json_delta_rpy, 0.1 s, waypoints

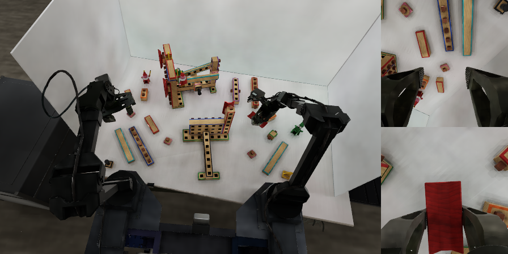R 397 -251 69, 13 24 -96, 69 -72 -8, 43. L 253 321 263, 19 -3 -98, -44 89 -11, 54. Camera -197 31 996, 50 3 -87, 7 -100 1

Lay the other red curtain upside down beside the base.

{"right": {"position": {"x": -11.4, "y": -8.3, "z": 12.0}, "rotation": {"roll": 2.1, "pitch": 1.3, "yaw": -5.0}, "grip": 0.00}, "left": {"position": {"x": 18.6, "y": -14.6, "z": 4.2}, "rotation": {"roll": -2.8, "pitch": -0.3, "yaw": 3.4}, "grip": 0.78}}
